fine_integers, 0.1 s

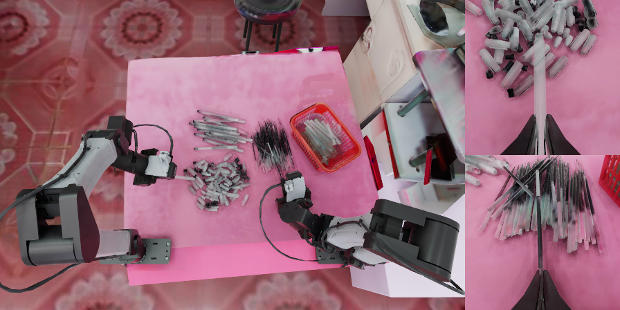R 204 -128 15, 83 24 -50, 29 -96 4, 1. L 212 222 66, -8 -60 -80, -99 12 0, 9. Camera 0 40 862, 33 -1 -94, 0 -100 1
20448,-12807,1451,-25922,-4176,-14999,99,21151,22238,6604,17197,-19460,5717,858

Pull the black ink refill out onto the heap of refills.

20865,-12964,2034,-25729,-3470,-15615,0,21162,22225,6600,17200,-19460,5732,0
